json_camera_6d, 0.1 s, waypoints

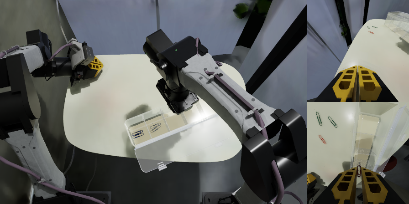R 60 3 790, 4 36 93, 52 79 -33, 7. L -166 -110 921, 88 -7 47, 25 91 -33, 0. Camera 853, -1 -33 -94
{"right": {"position": [0.060, 0.003, 0.790], "rotation": [0.855, -0.495, 0.157, 0.518, 0.792, -0.325], "gripper": 0.007}, "left": {"position": [-0.166, -0.110, 0.921], "rotation": [0.404, -0.410, -0.818, 0.253, 0.909, -0.331], "gripper": 0.000}}

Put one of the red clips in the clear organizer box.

{"right": {"position": [0.063, 0.009, 0.781], "rotation": [0.893, -0.428, 0.137, 0.449, 0.835, -0.317], "gripper": 0.000}, "left": {"position": [-0.166, -0.110, 0.921], "rotation": [0.407, -0.419, -0.812, 0.265, 0.905, -0.334], "gripper": 0.000}}
